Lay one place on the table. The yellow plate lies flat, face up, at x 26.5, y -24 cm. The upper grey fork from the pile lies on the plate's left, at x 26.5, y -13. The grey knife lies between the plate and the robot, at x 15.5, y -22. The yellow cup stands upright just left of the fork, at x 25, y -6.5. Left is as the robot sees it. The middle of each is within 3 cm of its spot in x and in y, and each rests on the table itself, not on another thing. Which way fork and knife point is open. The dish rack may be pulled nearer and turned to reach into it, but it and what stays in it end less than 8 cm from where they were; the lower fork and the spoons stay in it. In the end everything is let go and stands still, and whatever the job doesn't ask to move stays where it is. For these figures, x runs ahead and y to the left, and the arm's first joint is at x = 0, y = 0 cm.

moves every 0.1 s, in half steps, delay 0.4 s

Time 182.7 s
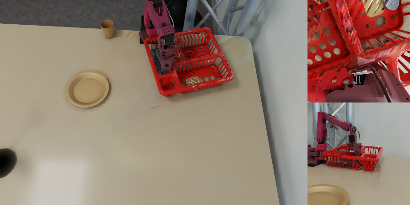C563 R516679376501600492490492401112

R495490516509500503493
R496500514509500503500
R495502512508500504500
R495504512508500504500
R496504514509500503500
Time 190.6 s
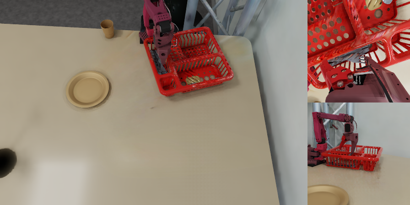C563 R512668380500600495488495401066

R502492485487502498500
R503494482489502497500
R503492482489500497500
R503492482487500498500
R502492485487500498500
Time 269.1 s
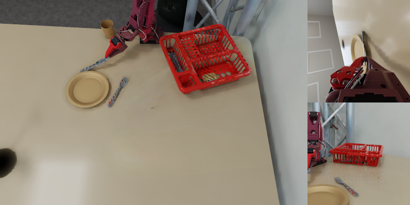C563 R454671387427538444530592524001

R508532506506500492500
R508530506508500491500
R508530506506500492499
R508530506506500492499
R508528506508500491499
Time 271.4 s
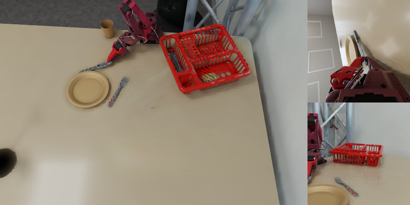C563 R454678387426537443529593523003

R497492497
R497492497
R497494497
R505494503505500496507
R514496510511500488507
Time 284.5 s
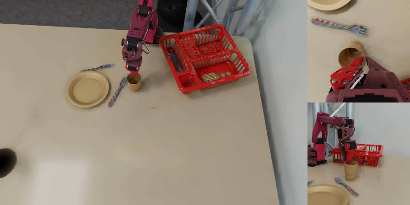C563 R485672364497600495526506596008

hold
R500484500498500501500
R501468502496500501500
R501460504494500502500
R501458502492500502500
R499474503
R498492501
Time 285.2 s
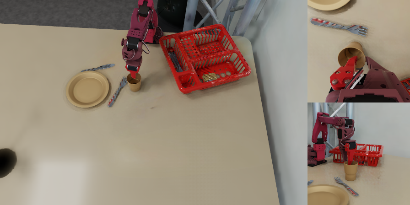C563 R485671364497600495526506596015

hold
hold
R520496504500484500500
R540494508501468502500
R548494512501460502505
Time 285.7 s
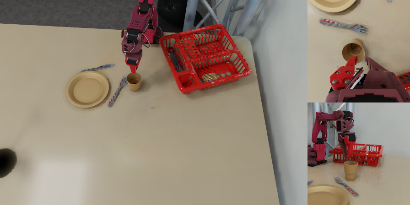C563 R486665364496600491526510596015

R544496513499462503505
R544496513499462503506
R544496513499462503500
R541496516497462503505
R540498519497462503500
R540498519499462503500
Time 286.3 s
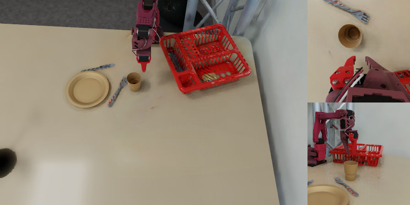C563 R495663366498599490497510599020

R538498520499462503500
R536498520499462503500
R534498523499462503500
R533500523499462503505
R533500523499460503505
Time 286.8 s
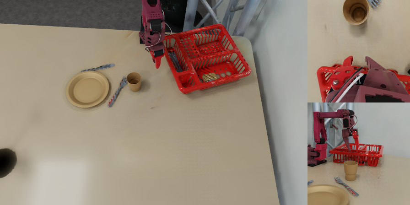C563 R506662371500599488464511592025

R531500524499462503505
R529502526501462502500
R527502527501462502500
R527502527501462502500
R525504528501462502500
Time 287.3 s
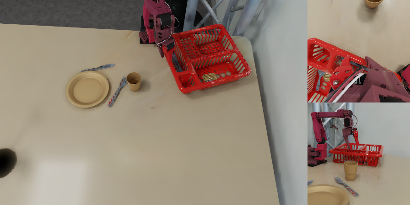C563 R515662377502599488434510574029

R524504528501460504500
R520504529501460504500
R518504532501462502500
R518504532501462502500
R516504531501462504500
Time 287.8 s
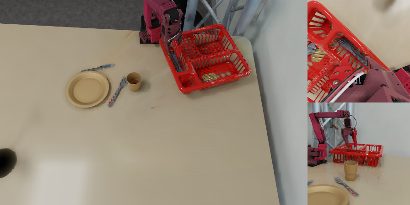C563 R522662383504599490412509547031

R514504531501462504500
R512504532501462504500
R507502521501478504500
R502502518501482504500
R502504520501476504500
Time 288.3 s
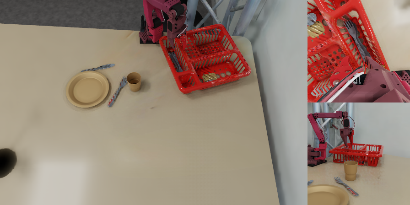C563 R527663390506599491402507517031

R503504522501476504500
R502502514501488502500
R500502513501488502505
R500502515501484504505
R501502516501482504500
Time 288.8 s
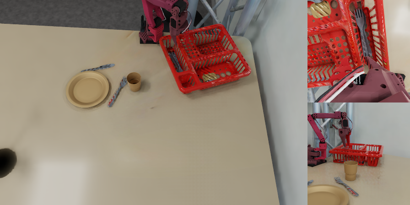C563 R530663396506600493401506491031

R501502516501482504500
R498504513501486504500
R498502507501494502500
R497502503
hold
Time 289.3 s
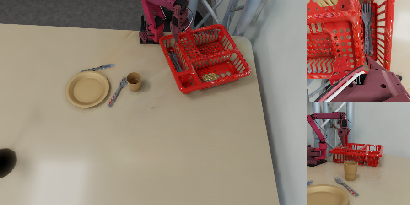C563 R531664399507600494403505477035

hold
hold
hold
R501518502501500502496
R504538501
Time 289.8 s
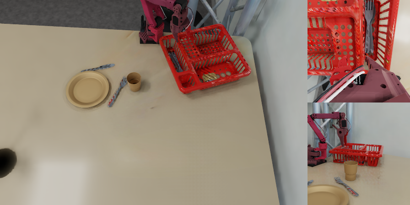C563 R531664401506600494404504473035

R506538500500500500492
R507528502500500500493
R504514501500500500487
R503506501500500500489
R502502499500502500492
hold
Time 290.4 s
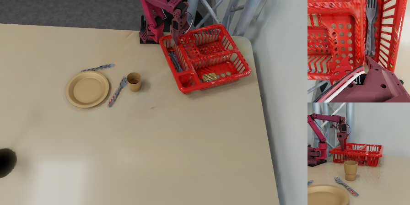C563 R531670401506600494404504471029

hold
hold
hold
R502502499500500500493
R502502499500500500493
R500500500500500500493
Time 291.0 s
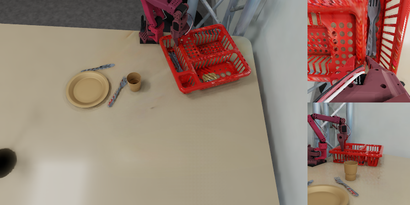C563 R531671401506600495404504471018

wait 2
R498502492498496501490
R495500483498492501490
R491500471498488501490
R484502461497486503490
R482502455497486503490
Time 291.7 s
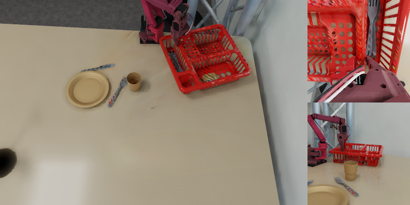C563 R532671401506600495404504471018

R481502454499486504490
R483502453499486504490
R483500453499486504490
R481500454499484504490
R481500454501484504490
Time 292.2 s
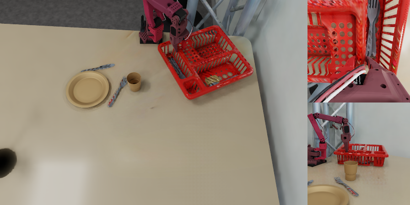C563 R530671393506599492409502458018

R483502453502484506490
R484502455502484506490
R482500455501484504490
R480500456501484504490
R478502457504484505490
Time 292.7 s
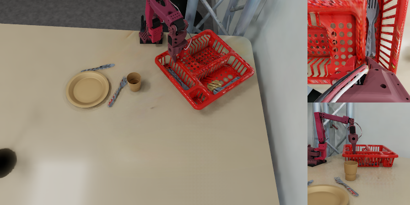C563 R527671380505599490418498443018

R478502457504482505490
R475502462504484505490
R477500467503486503490
R480500477503490503490
R482500483503492501490
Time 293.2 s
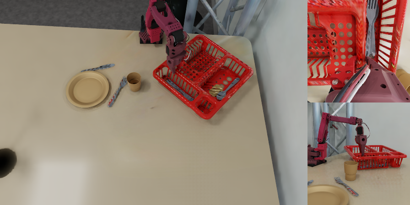C563 R524671368503599489429495429017

R481500485501492502490
R481502487503494501490
R484502488503496501490
R486502494
R486502494501496502490
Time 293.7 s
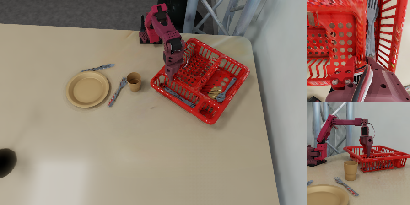C563 R522671361503599489439493421017

R482502491498494501490
R482502491
R487500493
R487502500
R490502501
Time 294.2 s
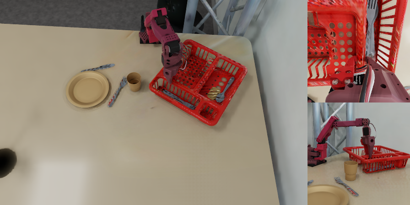C563 R520671358502599488443492419017

R490502501
R488502502
R489502499
R491500499
R494500502
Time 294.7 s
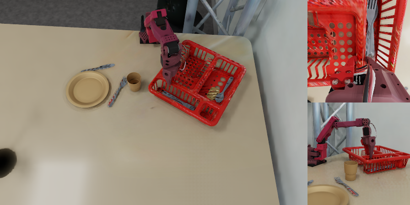C563 R519671357503599487445491417017

R496502501
hold
hold
R498500501500500500516
R498500501500500500516
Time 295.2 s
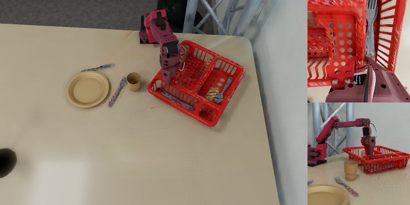C563 R519671357502599487444490417017

R501500502500498500513
R509496501
R506496500
R504498499
R504498499
R501480496493498498500
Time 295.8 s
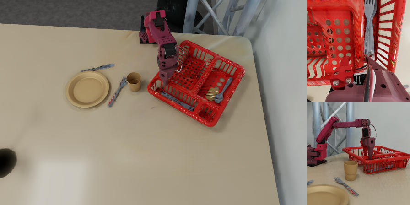C563 R517671357502599489443492419031

R498462492484498497500
R495452504482500497500
R492446515482502495500
R490462528486504496500
R492472534488506495500
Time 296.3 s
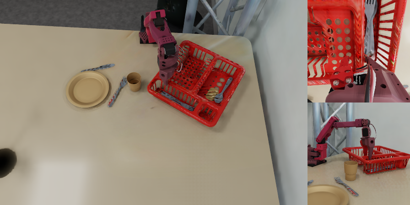C563 R517670357502599487444490418032

R489472539488510495500
R488470542487510493500
R493482525492506496500
R498494507
hold
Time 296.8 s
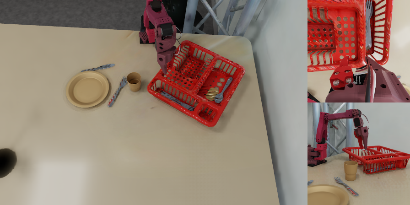C563 R515660363505597474443481420032

hold
hold
hold
hold
hold
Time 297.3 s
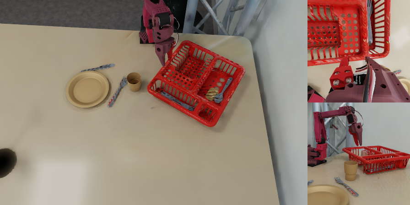C563 R514657367506595470441479422032

hold
hold
hold
hold
hold
hold
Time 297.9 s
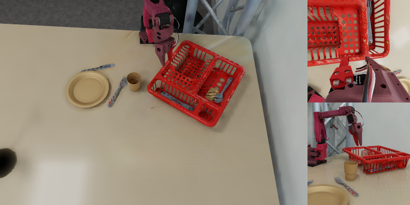C563 R514657367506595470440479423032

hold
hold
hold
hold
hold
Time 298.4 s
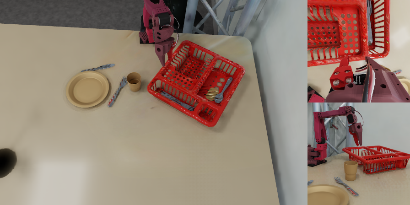C563 R514657367506595470440479423032

done
